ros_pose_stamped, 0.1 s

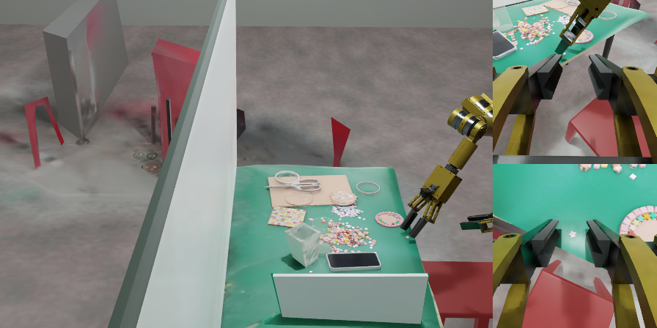R 595 -46 29, 51 22 -83, 40 -92 0, 33. L 447 45 117, 65 -59 -48, -67 -74 -1, 32. Camera 1068 1618 1117, 3 -89 -46, -100 -3 0
right_pose: {position: {x: 0.5946, y: -0.0464, z: 0.0294}, orientation: {x: -0.936, y: -0.197, z: -0.286, w: 0.060}}
right_gripper: {position: 0.0329}
left_pose: {position: {x: 0.4466, y: 0.0446, z: 0.1169}, orientation: {x: 0.801, y: -0.312, z: 0.477, w: 0.182}}
left_gripper: {position: 0.0322}

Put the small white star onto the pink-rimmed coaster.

right_pose: {position: {x: 0.5938, y: -0.0470, z: 0.0272}, orientation: {x: -0.936, y: -0.196, z: -0.285, w: 0.060}}
right_gripper: {position: 0.0201}
left_pose: {position: {x: 0.4454, y: 0.0435, z: 0.1162}, orientation: {x: 0.803, y: -0.311, z: 0.475, w: 0.183}}
left_gripper: {position: 0.0000}
